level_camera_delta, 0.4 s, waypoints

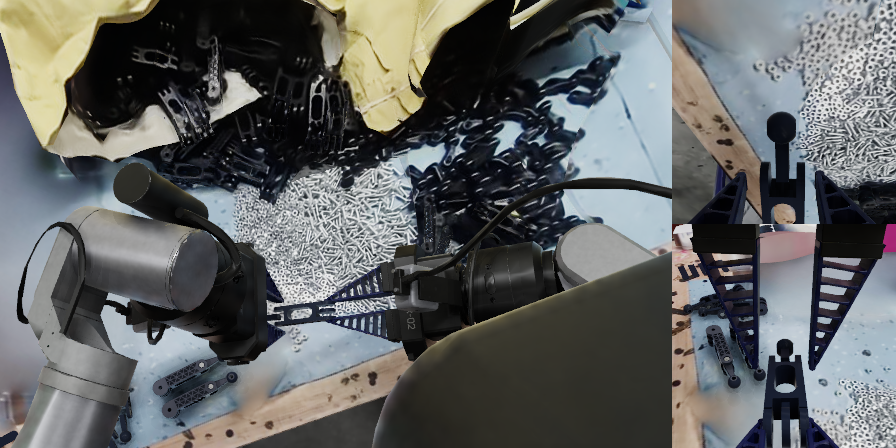R -3 868 183, -95 31 -6, -8 -5 100, 20. L -67 878 178, 30 95 1, -6 1 100, 35. Camera 998, 0 95 31, 100 0 0

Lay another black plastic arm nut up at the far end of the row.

R499500500583473505488 L500500501500500500501
